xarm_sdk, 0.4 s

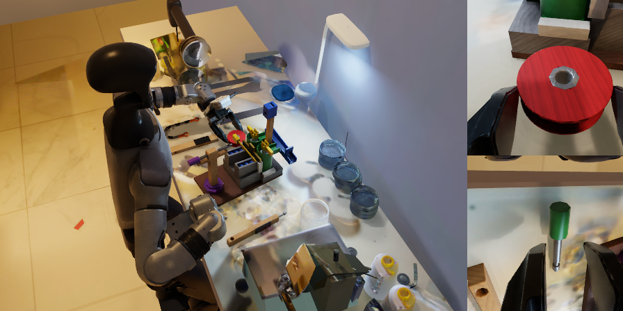R 99 -144 58, 8 39 -92, -14 92 37, 23. L 280 138 37, 32 -86 -41, -94 -35 0, 54. Camera -43 -771 1028, 22 63 -75, 94 -33 0
right.set_servo_cartesian([98.5, -144.2, 57.7, 157.8, 7.2, -174.3])
right.set_gripper_position(241)
left.set_servo_cartesian([280.3, 137.6, 36.6, -179.7, -66.0, -70.0])
left.set_gripper_position(559)

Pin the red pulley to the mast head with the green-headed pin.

right.set_servo_cartesian([99.4, -139.1, 43.1, 157.6, 6.7, -175.2])
right.set_gripper_position(239)
left.set_servo_cartesian([280.2, 137.7, 36.4, -179.9, -65.9, -69.8])
left.set_gripper_position(132)
